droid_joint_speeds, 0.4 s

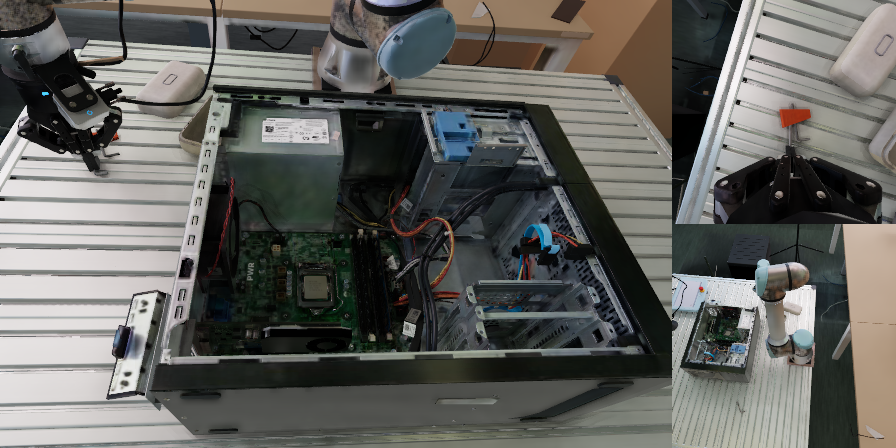R joints 18 -72 121 -139 -90 -88, 276 -420 15, 0 1 -100, -28 96 1, 3. Camera 735 -123 484, -59 11 -80, 5 99 10

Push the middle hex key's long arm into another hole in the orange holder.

[-0.14, -0.04, 0.06, -0.02, 0.00, -0.40, 1.00]
